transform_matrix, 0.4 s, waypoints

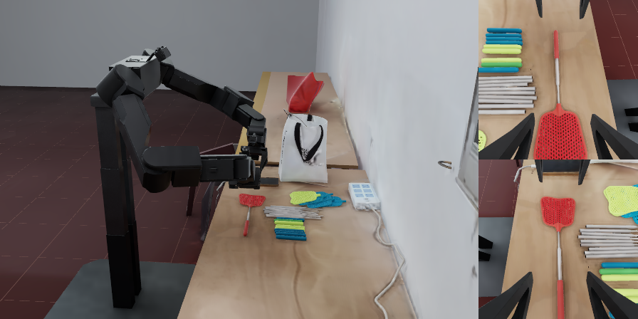R 424 -184 145, 2 70 -71, 100 -1 2, 58. L 429 -27 138, -6 -71 -71, -100 5 3, 60. Camera 573 -1763 821, -10 93 -34, 99 11 0
right matrix: -0.009 1.000 0.020 0.424 0.710 -0.008 0.704 -0.184 0.704 0.021 -0.710 0.145; gripper: 0.058
left matrix: -0.010 -0.998 -0.056 0.429 -0.707 0.047 -0.706 -0.027 0.707 0.033 -0.706 0.138; gripper: 0.060

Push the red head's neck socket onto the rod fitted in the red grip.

right matrix: -0.029 1.000 0.012 0.424 0.706 0.012 0.709 -0.176 0.708 0.029 -0.706 0.147; gripper: 0.060
left matrix: -0.026 -0.997 -0.074 0.423 -0.698 0.071 -0.713 -0.033 0.716 0.033 -0.697 0.145
